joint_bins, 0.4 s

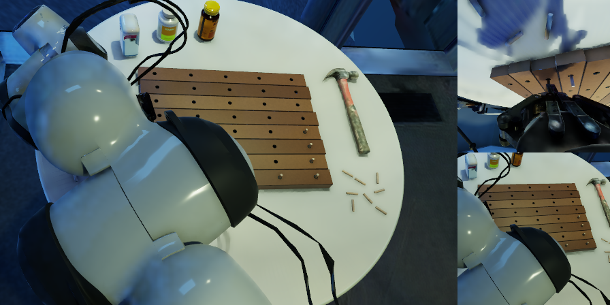R joints 41 56 -19 -79 -15 100 139, 583 147 51, -20 -68 -71, 96 -28 0, 4. Camera 105 192 850, 48 -22 -85, -6 -98 21

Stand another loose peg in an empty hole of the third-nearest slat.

129 130 127 129 129 129 128 1
